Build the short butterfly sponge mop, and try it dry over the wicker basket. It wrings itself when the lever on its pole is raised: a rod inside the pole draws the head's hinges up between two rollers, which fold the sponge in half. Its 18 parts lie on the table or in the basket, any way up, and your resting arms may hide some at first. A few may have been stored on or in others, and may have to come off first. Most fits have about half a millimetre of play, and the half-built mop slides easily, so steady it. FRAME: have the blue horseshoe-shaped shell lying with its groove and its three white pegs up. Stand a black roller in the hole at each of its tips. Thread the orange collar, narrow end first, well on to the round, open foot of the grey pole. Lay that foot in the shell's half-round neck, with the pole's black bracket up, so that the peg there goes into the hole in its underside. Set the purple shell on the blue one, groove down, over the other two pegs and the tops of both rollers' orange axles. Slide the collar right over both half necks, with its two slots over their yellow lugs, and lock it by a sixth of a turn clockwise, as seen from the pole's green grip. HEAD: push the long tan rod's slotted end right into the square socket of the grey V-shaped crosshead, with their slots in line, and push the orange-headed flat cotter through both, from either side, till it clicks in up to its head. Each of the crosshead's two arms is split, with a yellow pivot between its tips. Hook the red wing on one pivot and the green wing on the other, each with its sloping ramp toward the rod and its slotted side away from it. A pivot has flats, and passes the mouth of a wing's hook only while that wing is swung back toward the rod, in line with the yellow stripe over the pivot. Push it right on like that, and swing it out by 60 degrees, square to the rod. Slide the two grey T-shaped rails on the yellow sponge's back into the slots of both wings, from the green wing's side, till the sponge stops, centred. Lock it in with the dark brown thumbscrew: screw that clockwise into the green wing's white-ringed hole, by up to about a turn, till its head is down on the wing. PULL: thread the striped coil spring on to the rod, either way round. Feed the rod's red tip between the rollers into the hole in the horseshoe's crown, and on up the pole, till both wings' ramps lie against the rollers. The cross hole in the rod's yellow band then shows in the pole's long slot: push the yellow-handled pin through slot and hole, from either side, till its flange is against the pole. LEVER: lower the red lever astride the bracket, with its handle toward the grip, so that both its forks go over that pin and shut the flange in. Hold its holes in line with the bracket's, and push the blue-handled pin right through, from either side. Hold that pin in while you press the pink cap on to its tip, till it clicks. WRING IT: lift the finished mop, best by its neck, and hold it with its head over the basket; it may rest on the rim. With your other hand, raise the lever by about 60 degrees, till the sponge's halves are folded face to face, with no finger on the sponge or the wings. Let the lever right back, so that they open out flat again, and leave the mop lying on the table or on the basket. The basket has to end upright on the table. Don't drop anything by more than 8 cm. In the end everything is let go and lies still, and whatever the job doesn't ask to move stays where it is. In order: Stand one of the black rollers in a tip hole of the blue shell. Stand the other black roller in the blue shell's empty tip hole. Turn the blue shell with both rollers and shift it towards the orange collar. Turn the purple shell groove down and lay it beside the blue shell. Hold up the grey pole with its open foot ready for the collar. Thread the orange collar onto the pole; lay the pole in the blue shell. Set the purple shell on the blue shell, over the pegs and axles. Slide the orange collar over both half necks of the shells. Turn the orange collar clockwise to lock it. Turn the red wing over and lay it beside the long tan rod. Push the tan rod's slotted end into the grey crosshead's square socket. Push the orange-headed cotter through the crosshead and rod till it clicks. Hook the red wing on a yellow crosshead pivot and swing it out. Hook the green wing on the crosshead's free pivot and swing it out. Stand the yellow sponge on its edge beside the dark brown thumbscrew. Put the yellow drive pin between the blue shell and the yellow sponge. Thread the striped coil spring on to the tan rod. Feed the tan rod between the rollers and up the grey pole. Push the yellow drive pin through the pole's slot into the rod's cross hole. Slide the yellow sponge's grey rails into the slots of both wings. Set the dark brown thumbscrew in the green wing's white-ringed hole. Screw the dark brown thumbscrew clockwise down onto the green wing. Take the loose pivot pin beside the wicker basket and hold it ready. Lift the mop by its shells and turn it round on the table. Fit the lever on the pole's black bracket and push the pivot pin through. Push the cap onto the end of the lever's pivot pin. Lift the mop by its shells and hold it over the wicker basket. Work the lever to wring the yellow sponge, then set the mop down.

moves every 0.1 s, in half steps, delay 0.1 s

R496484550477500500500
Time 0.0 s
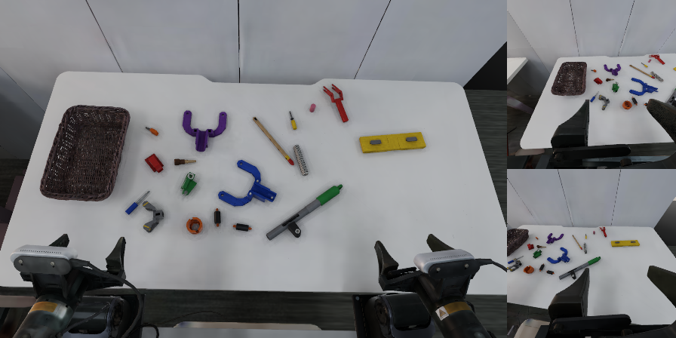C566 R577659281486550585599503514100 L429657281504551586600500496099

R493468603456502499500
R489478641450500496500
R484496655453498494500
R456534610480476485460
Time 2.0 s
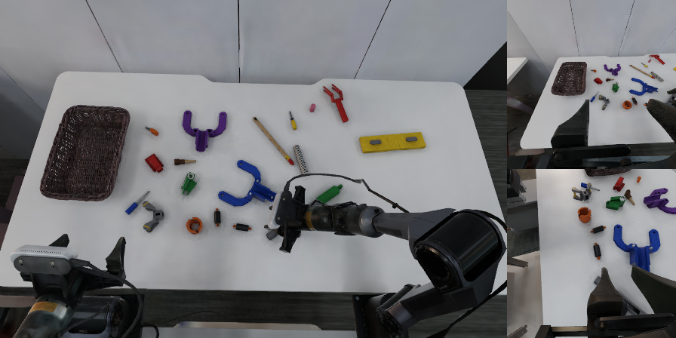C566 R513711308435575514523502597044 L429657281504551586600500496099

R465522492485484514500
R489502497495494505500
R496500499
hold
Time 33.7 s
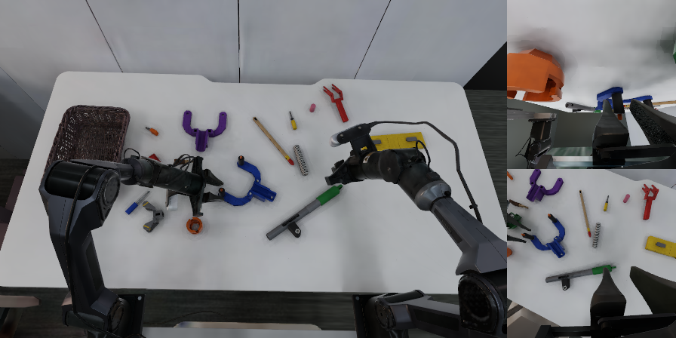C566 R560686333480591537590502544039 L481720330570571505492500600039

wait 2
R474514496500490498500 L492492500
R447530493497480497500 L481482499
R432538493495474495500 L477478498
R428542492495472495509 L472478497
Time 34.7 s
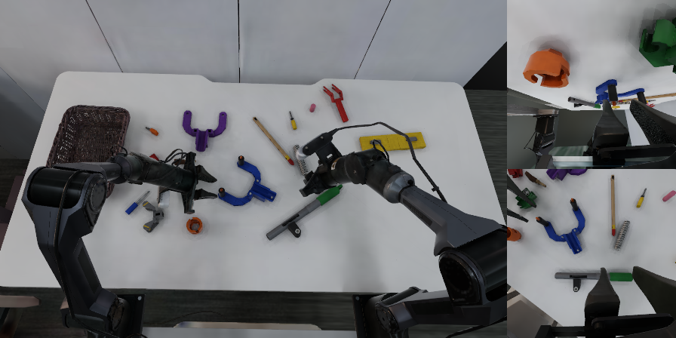C566 R542697331476594525577503564050 L476713330570571505494499600039

R425536499499468494500 L493502496
R425536499499468494505 L495504497
R425534499499468494505 L496502499
R429532498499470496500 L498502499
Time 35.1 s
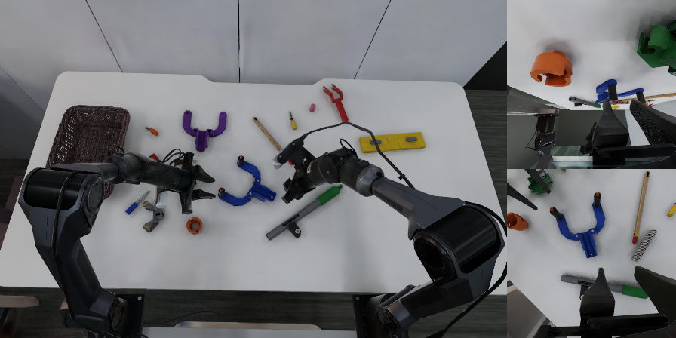C566 R531703330475595519566503575055 L475713329570571505493499600039

R450522498501478498500
R458518498500482498505
R461516500500484498505
R461514500500484498500
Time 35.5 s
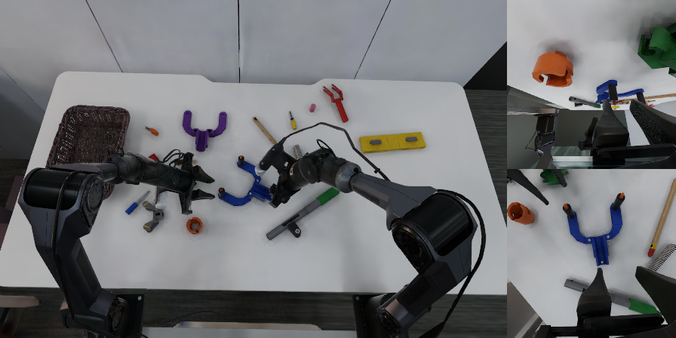C566 R523708330475596514557502582060 L475713329570571505493500600039

R468512496500486498500
R474510494498488499500
R480508493498490499500
R482508492498490499500
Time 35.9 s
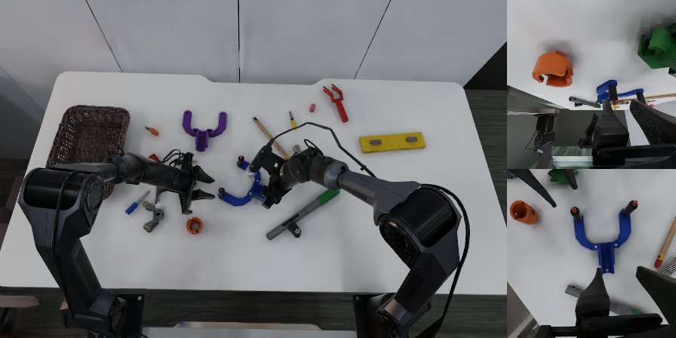C566 R517710330475596513551502586061 L475713329570571505493500600039

R482508492498492499500
R482508492498492499500
R484506494498492499500
R490504494498494499500
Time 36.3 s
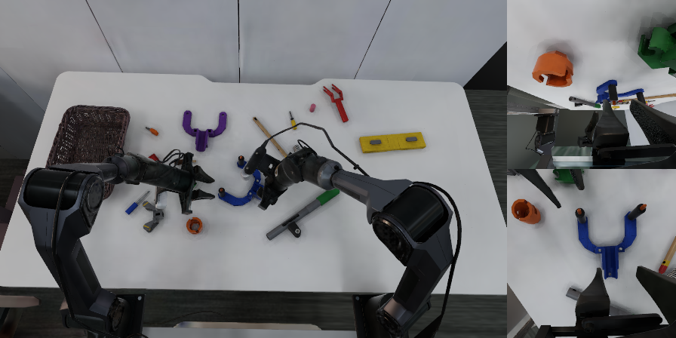C566 R515711330475596512548502588061 L475713329570571505493500600039

R494502493
R496500493
R499500494
R499498494
R499498494
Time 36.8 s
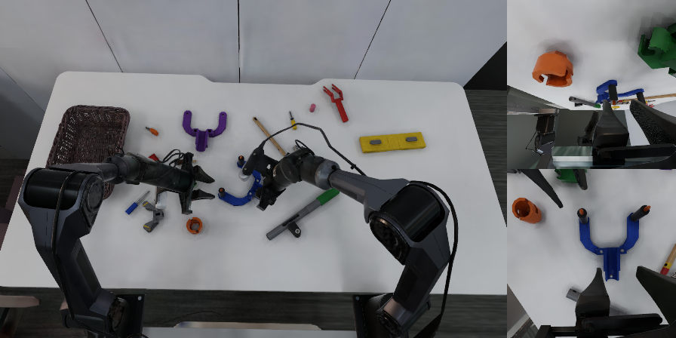C566 R514712330475596511547502588061 L475713329570571505493500600039

R499498496
hold
hold
hold
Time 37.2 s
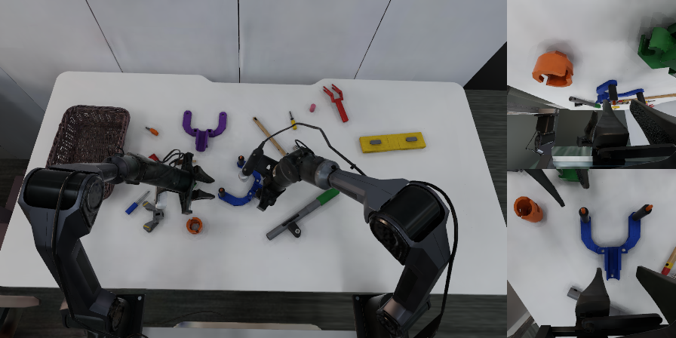C566 R514712329476596510546502589061 L475713329570571505493500600039

R492520502
R488536503
R487542505
R486538510
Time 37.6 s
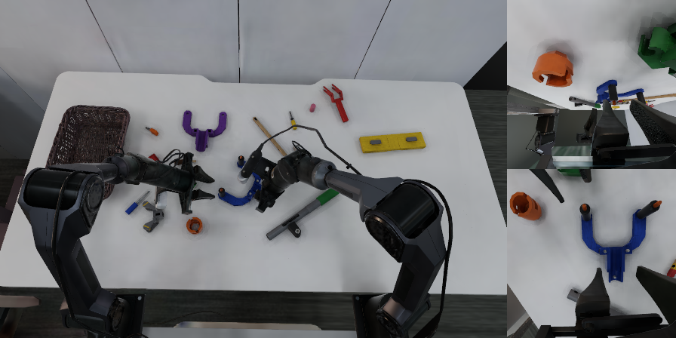C566 R513715329476597509546503589061 L475713329570571505493500600039

R488530511
R489524513
R491516513
R490512511
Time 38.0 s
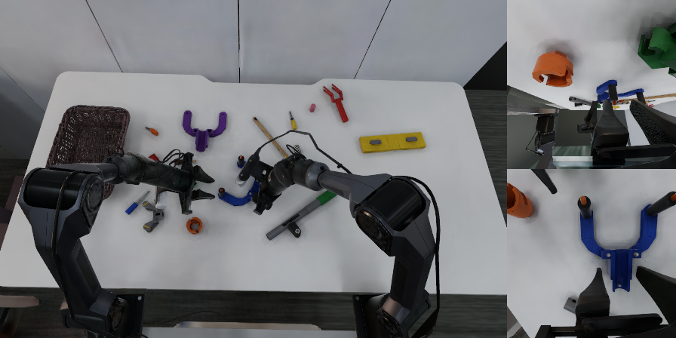C566 R512721329477597508546504589061 L475713329570571505493500600039

R490512511
R490516511
R492516510
R492514510
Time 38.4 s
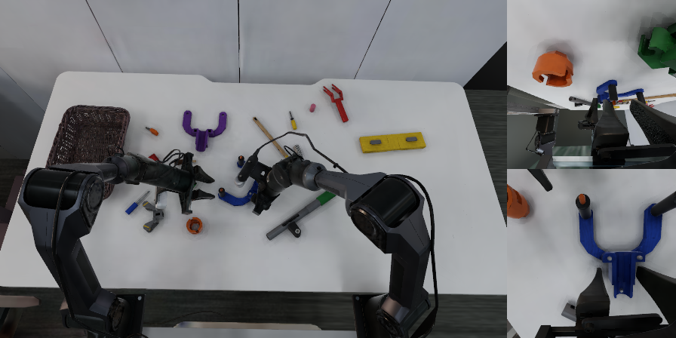C566 R511723330477597508546503589061 L475713329570571505493500600039

R494508510
R494504508
R494500508
R496500507
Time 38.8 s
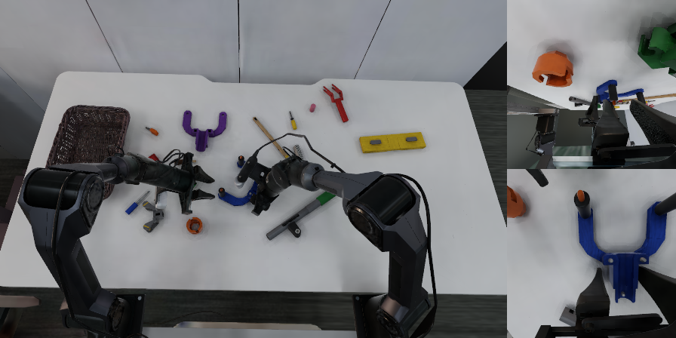C566 R511725330476597508546503589061 L475713329570571505493500600039

R496500507
R496500507
R498500507
R499500504
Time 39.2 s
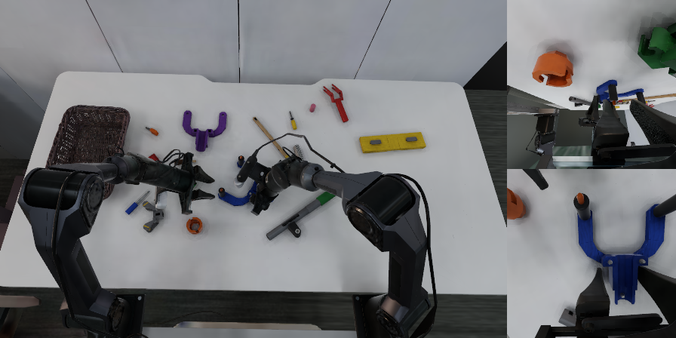C566 R511725330476597509546503589061 L475713329570571505493500600039

hold
hold
R500500500500500498460
R500500500500500498460
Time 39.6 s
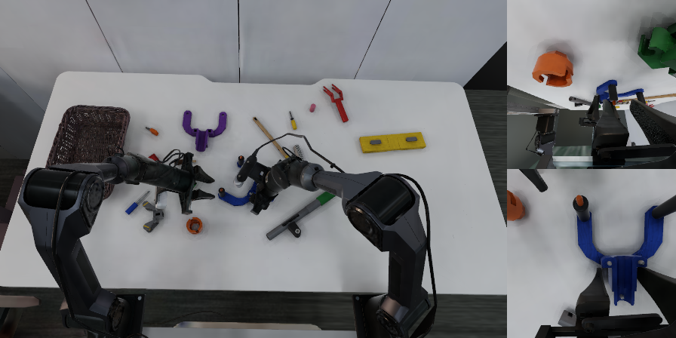C566 R510724331475596510546502589047 L475713329570571505493500600039

R502500500500500498460
R503500497500500498465
R503500497500498498465
R503500497500500498465
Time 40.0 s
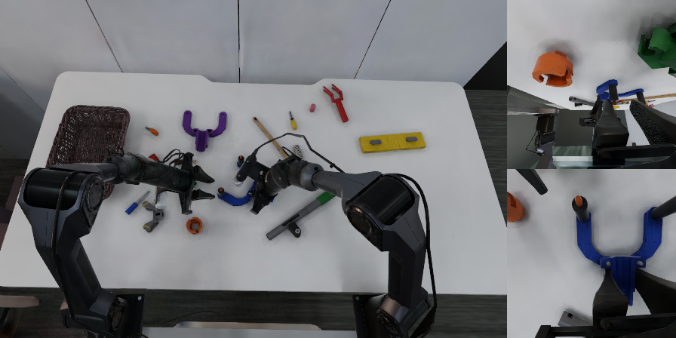C566 R510724331475596510546502589036 L475713329570571505493500600039

hold
hold
hold
hold
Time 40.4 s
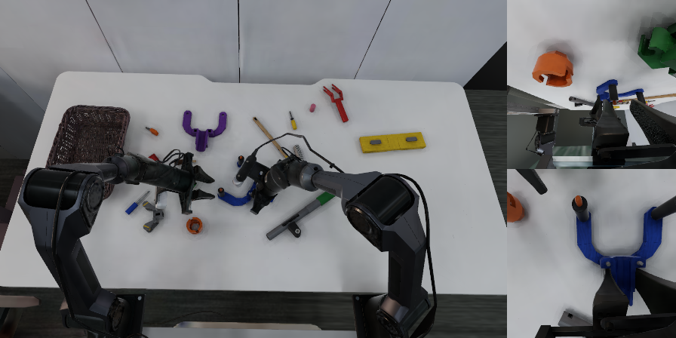C566 R510724331476596510546502589036 L475713329570571505493500600039

R501476498
R501452498
R500416500
R495386505
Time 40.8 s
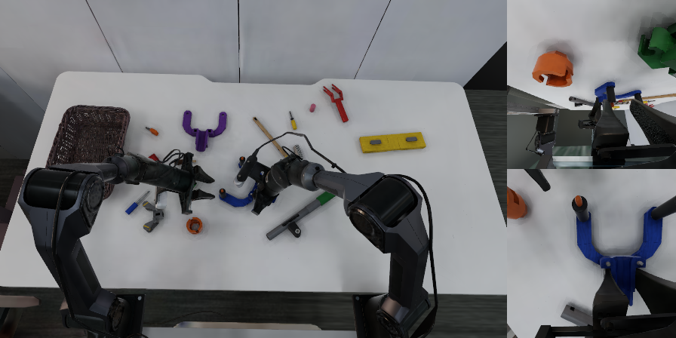C566 R511722329478597508546503589036 L475713329570571505493500600039

R492366508503496505490
R493360506503494505490
R497382497503470503490
R501404487505448503490
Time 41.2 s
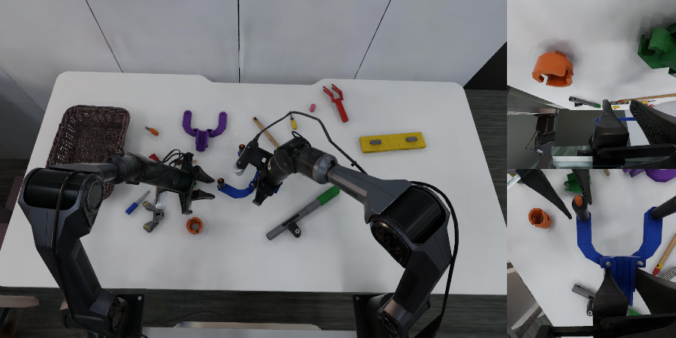C566 R511702330477597508544503590036 L475713329570571505493500600039

R504442483505428503490
R504466483503422503490
R502502483501422506490
R502526485501422506490
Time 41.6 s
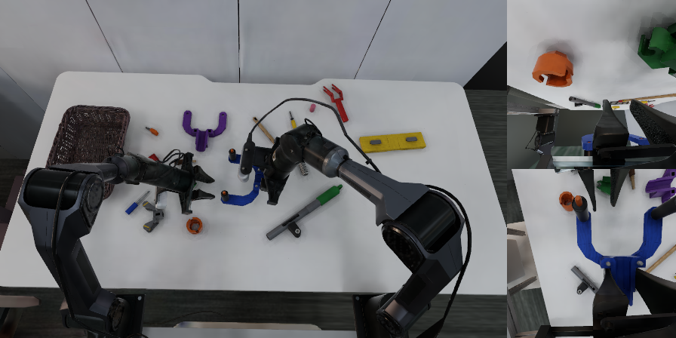C566 R512694328477597500506502600036 L475713329570571505493500600039

R498568490501444506490
R498602492499466504490
R494622500499488504490
R491626506501498506490
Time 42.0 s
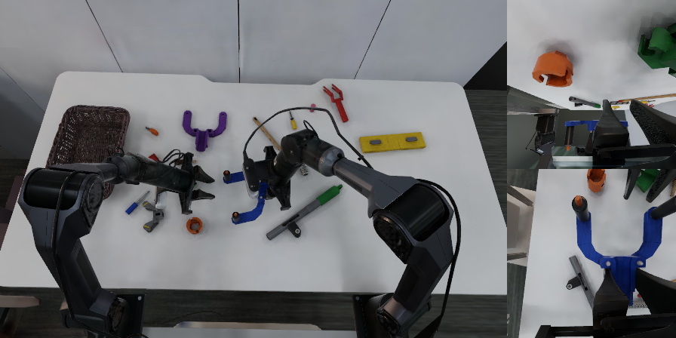C566 R513706325477597491475503597036 L475713329570571505493500600039

R490582511504502507490
R492536510504502507490
R492504510503504505490
R492496510503504505490
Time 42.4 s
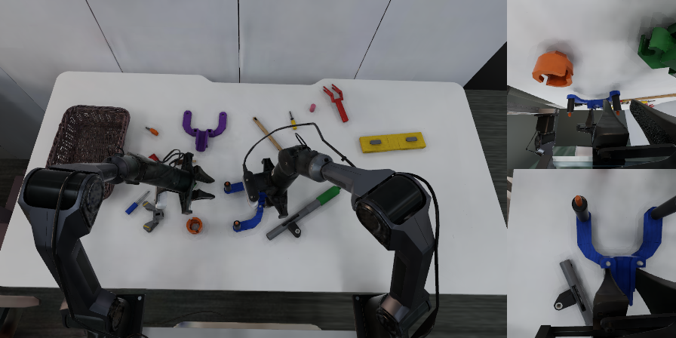C566 R512719325477597490474504596036 L475713329570571505493500600039

R494498510503504505490
R494496510503504505490
R496498507
R497498503
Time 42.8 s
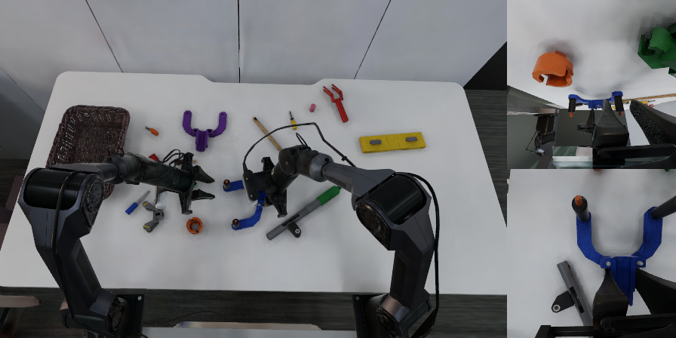C566 R512719326475597491475502597036 L475713329570571505493500600039

hold
hold
hold
R500508500
R500514500500498500490
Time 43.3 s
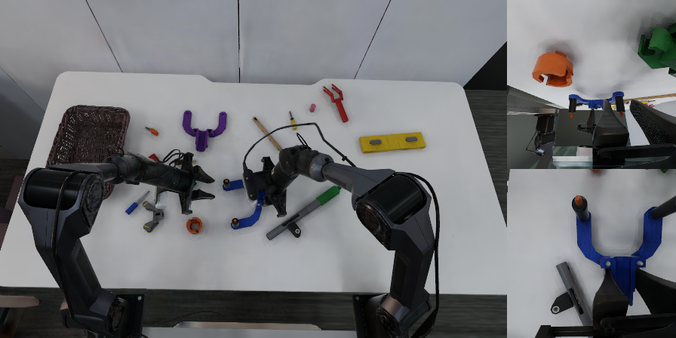C566 R512719326475596492475502597036 L475713329570571505493500600039

R502520500
R502524500
R503522497
R501520498
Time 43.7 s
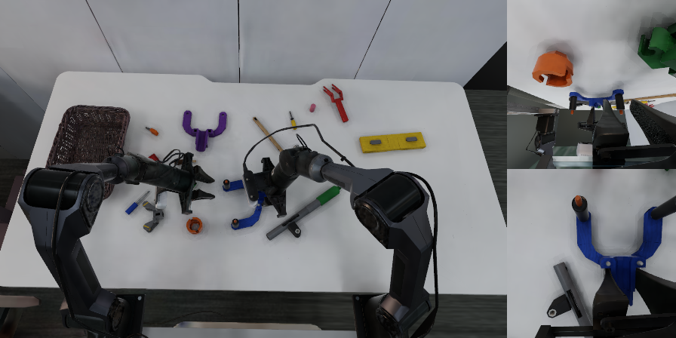C566 R512721326474596492474501597036 L475713329570571505493500600039

R501522498
R502520500497500497490
R501516498
R502510500
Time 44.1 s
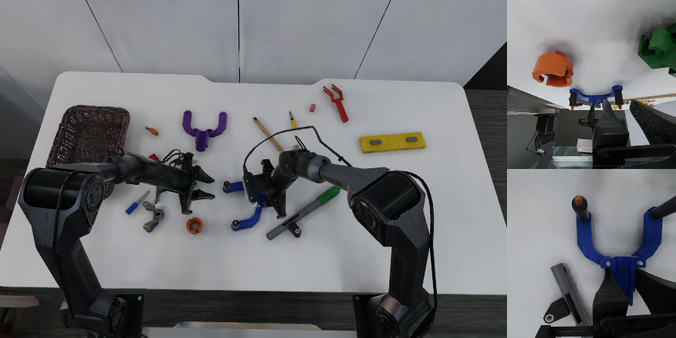C566 R512723326474596492474501597036 L475713329570571505493500600039

R500506500
R500504502
hold
hold
hold
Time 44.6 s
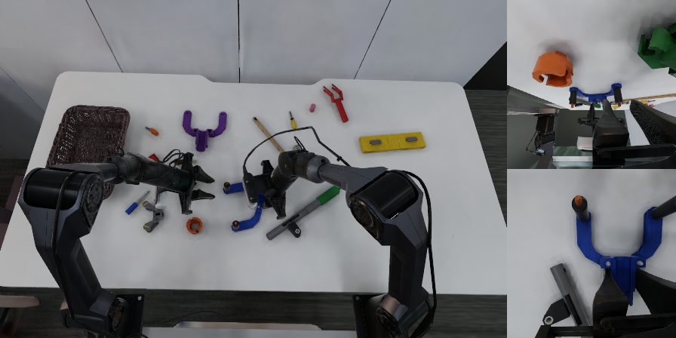C566 R512724326475596491474502597036 L475713329570571505493500600039

hold
R500500500500498500522
R500500500500498500522
R500500500500498500518
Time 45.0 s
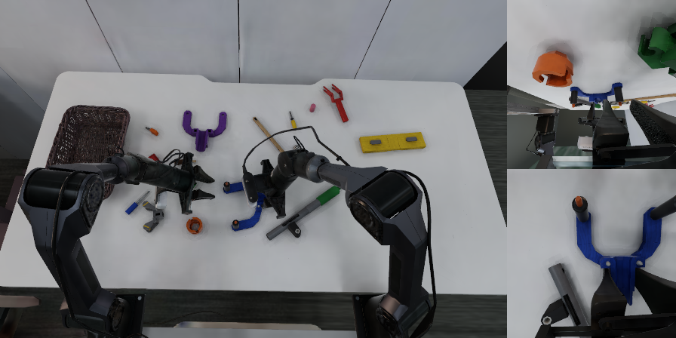C566 R512724327475596492474502597046 L475713329570571505493500600039

hold
R501502498
R501502498
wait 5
R506484499 L496482517520518513523
